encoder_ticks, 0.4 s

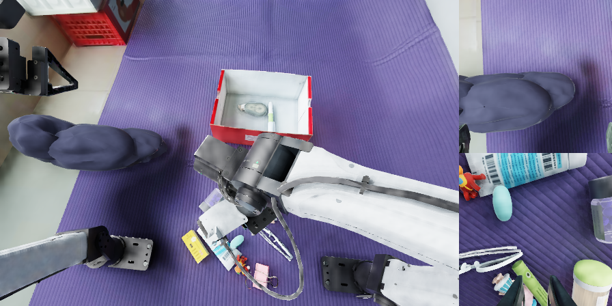R joints 65 98 76 -66 -9 -66, 110 -15 104, -13 10 -99, 75 66 -3, 19. L joints 13 77 99 -84 7 12, 278 351 310, 48 -1 -88, -2 -100 0, 98. Camera 56 -5 560, 40 7 -92, 9 -100 -4
2785,3165,2909,1300,1943,1291,19,2191,2929,3173,1095,2123,2185,98

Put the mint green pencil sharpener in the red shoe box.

2911,3136,2845,1347,1973,1362,49,2191,2929,3173,1095,2123,2185,98
